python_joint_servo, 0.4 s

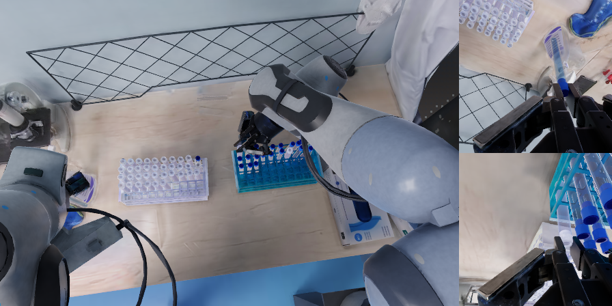R joints 46 17 -30 -127 60 126 -130, 482 -42 117, -13 56 -82, -97 -23 -1, 15. L joints 6 -60 -9 -159 5 122 -31, 342 320 372, 37 21 -90, -48 88 0, 12. Camera 171 30 979, 33 -4 -94, -14 -99 0
right.servo_j([0.809, 0.297, -0.529, -2.217, 1.042, 2.206, -2.263])
right.gripper.move(0.015)
left.servo_j([0.098, -1.055, -0.165, -2.780, 0.081, 2.129, -0.538])
left.gripper.move(0.012)

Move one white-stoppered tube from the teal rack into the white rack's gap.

right.servo_j([0.821, 0.223, -0.542, -2.259, 0.989, 2.211, -2.222])
right.gripper.move(0.000)
left.gripper.move(0.000)
